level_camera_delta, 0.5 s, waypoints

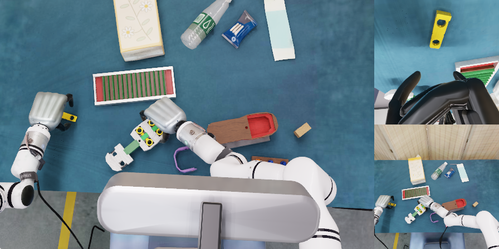R -98 1072 188, -50 76 -42, -65 0 76, 73, tips -28 90 128, -40 147 140, -43 79 92, -54 79 74, -68 84 61. L -343 1052 230, 54 84 -1, 10 -5 99, 47, tips 34 88 124, 53 131 137, 49 78 87, 63 78 74, 72 83 55. Camera 1117, 0 98 19, 100 0 0

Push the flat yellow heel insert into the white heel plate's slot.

R501500500500500500479t500500500i500499500 L458511513500516519488t499503497i500496499r500500500
